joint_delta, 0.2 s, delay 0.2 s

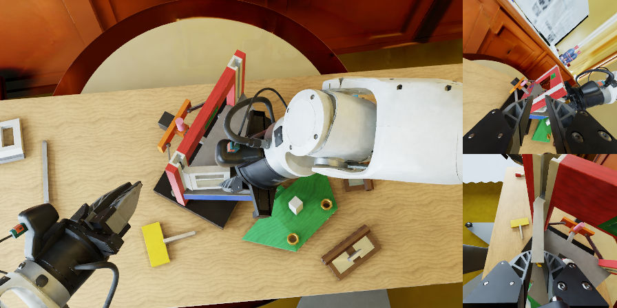R joints -26 -50 -18 -94 44 25 17, 333 -11 200, 4 50 -86, 100 -7 0, 10. L joints 54 -23 16 -102 -105 -37 -20, 315 126 261, 71 -65 -28, -28 -62 73, 21. Camera 110 14 1064, 29 -4 -96, -12 -99 0

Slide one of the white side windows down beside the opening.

R493493497514497493499490 L500500500500500500500499
